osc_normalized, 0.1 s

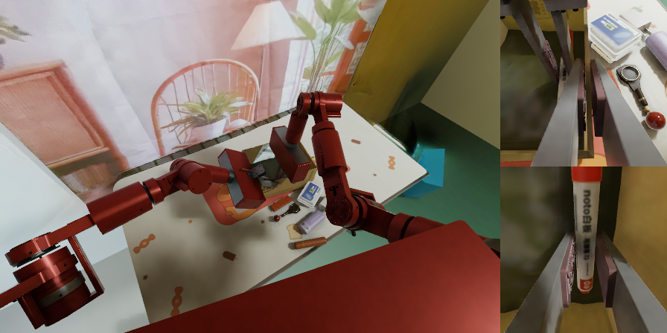R 516 -243 37, -4 12 -99, -100 -5 3, 14. L 482 -204 92, 8 -79 -61, -100 -5 -6, 4. Base. Head -17 51. Camera 111 -17 691, 59 -18 -79, -29 -96 0

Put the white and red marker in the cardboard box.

[0.013, 0.000, 0.005, 0.000, 0.005, 0.001, 1.00, 0.000, 0.000, 0.000, 0.000, 0.000, 0.000, 1.00, 0.000, 0.000, 0.000, 0.000, 0.000]
